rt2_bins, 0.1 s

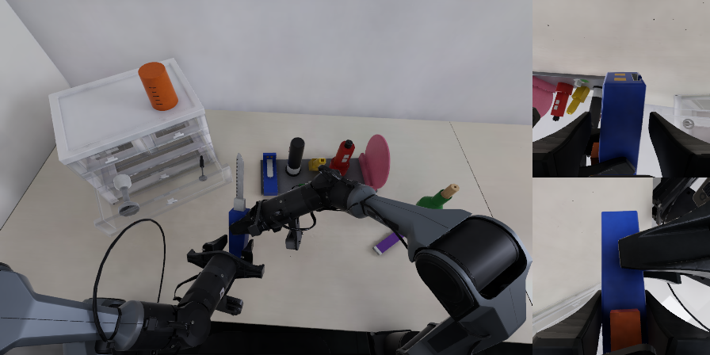R 219 69 149, -20 84 -50, -71 23 67, 35. L 184 73 125, 79 -22 -57, 17 97 -15, 57. Camera 3 -2 709, 53 3 -85, 7 -100 1

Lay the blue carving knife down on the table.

0 128 127 128 128 128 128 255 122 130 132 128 128 128 105
